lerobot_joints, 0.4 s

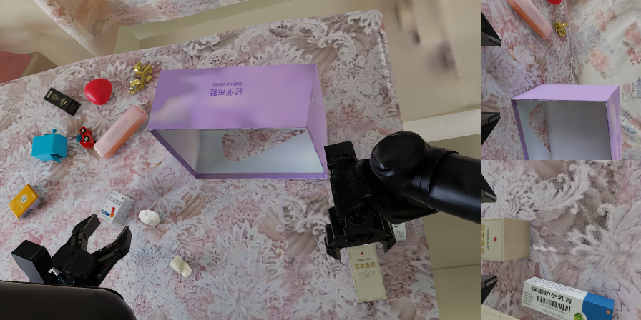R joints -56 -47 94 -97 -148 48 -71, 244 -185 72, -30 -6 -95, 22 -98 0, 75. L joints 71 51 8 -135 34 -3 17, 253 270 170, 85 -23 -47, -26 -96 0, 70. Camera 155 -198 890, 29 28 -91, 8 -96 -27
{"right_j1.pos": -55.8, "right_j2.pos": -46.6, "right_j3.pos": 94.4, "right_j4.pos": -96.7, "right_j5.pos": -148.3, "right_j6.pos": 47.6, "right_j7.pos": -70.9, "right_grip.pos": 71, "left_j1.pos": 71.0, "left_j2.pos": 51.1, "left_j3.pos": 7.9, "left_j4.pos": -135.3, "left_j5.pos": 34.1, "left_j6.pos": -3.1, "left_j7.pos": 16.6, "left_grip.pos": 66}

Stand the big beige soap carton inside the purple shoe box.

{"right_j1.pos": -53.5, "right_j2.pos": -45.7, "right_j3.pos": 94.9, "right_j4.pos": -94.4, "right_j5.pos": -144.6, "right_j6.pos": 47.3, "right_j7.pos": -67.6, "right_grip.pos": 70, "left_j1.pos": 71.0, "left_j2.pos": 51.1, "left_j3.pos": 7.9, "left_j4.pos": -135.3, "left_j5.pos": 34.1, "left_j6.pos": -3.1, "left_j7.pos": 16.6, "left_grip.pos": 66}
